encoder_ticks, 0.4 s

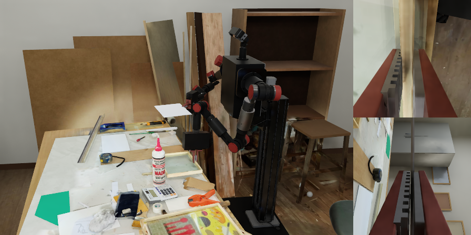R joints 116 -30 -141 -124 22 -1 -56, 312 -159 212, 59 81 0, 0 1 100, 2. L joints -94 -107 138 -115 21 133 44, 302 235 30, 5 14 -99, -98 -17 -7, 6. Camera 570 1776 849, -10 -93 -34, -99 11 0
3373,1707,444,640,2304,2038,1408,2,981,832,3616,735,2288,3559,2553,6

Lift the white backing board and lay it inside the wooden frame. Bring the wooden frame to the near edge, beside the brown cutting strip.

3373,1707,444,640,2304,2038,1408,0,987,837,3615,740,2288,3547,2552,0
